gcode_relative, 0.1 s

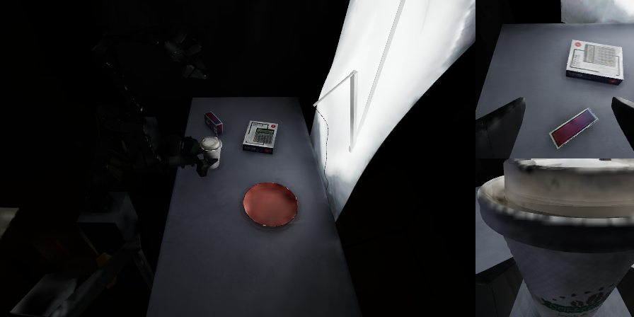R 391 -26 56, 84 48 -26, 50 -87 -1, 68. L 354 254 281, 76 1 -65, 2 -100 0, 74. Camera 520 -871 849, -2 72 -69, 100 2 -1

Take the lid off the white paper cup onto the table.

T1 G91 G1 X0.0 Y0.0 Z0.0 A0.0 B0.0 C0.0 S66.7
T2 G91 G1 X2.1 Y-3.1 Z-0.3 A-0.5 B0.6 C0.0 S75.6
